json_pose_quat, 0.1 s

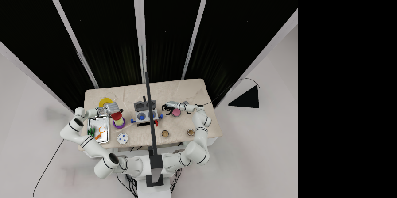R 446 -151 66, -46 70 -55, 82 56 2, 36, tips -17 87 123, -34 117 149, -43 76 115, -55 77 96, -72 81 90. L 423 254 167, -17 -9 -98, 39 -92 2, 82, tips 14 72 137, 29 139 154, 28 82 89, 43 83 79, 60 85 70. Camera -151 24 1340, 51 -3 -86, -9 -100 -2
{"right": {"position": [0.446, -0.151, 0.066], "rotation": [0.417, -0.406, -0.780, -0.230], "gripper": 0.036, "thumb": [-0.017, 0.087, 0.123], "index": [-0.034, 0.117, 0.149], "middle": [-0.043, 0.076, 0.115], "ring": [-0.055, 0.077, 0.096], "little": [-0.072, 0.081, 0.090]}, "left": {"position": [0.423, 0.254, 0.167], "rotation": [0.029, 0.975, 0.198, -0.092], "gripper": 0.082, "thumb": [0.014, 0.072, 0.137], "index": [0.029, 0.139, 0.154], "middle": [0.028, 0.082, 0.089], "ring": [0.043, 0.083, 0.079], "little": [0.060, 0.085, 0.070]}}

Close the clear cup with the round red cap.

{"right": {"rotation": [0.417, -0.405, -0.780, -0.229], "gripper": 0.041, "thumb": [-0.017, 0.088, 0.123], "index": [-0.034, 0.116, 0.149]}, "left": {"position": [0.421, 0.253, 0.165], "rotation": [0.028, 0.975, 0.199, -0.093], "gripper": 0.065}}
